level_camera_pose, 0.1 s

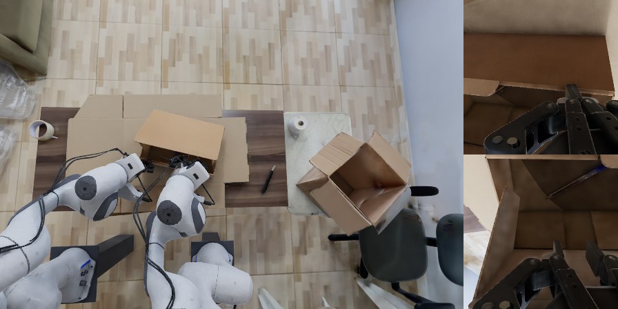R -56 981 144, 12 81 57, -98 0 20, 31. L -236 1066 135, 30 89 34, -94 20 29, 0. Camera 1250, 10 98 16, 100 -10 0
R486745286512581557402500520031 L441766284530589534406520529000

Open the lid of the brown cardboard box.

R486745287512581557402500520031 L442768283530589534406520528000
